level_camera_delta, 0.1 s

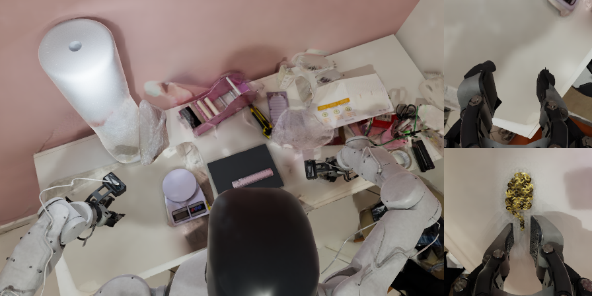R 408 1281 395, -24 97 -1, -4 -1 100, 18. L -331 1080 210, 24 93 28, 76 0 -65, 45. Camera 1295, 1 93 37, 100 -1 0

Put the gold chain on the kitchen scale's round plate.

R500503500500500500499 L500500500500500500501
